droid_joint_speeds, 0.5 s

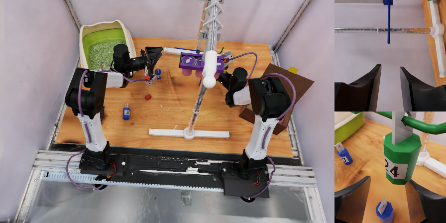R joints 9 117 46 72 -32 4, 472 -133 124, 75 66 2, 66 -75 -6, 54. L joints -10 109 57 48 58 94, 466 91 215, 36 -93 -4, 0 4 -100, 31. Camera -193 27 921, 46 2 -89, 6 -100 1

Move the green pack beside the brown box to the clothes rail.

[0.05, -0.03, -0.02, 0.01, 0.01, 0.00, 0.38, 0.00, 0.00, 0.00, 0.00, 0.00, 0.00, 0.63]
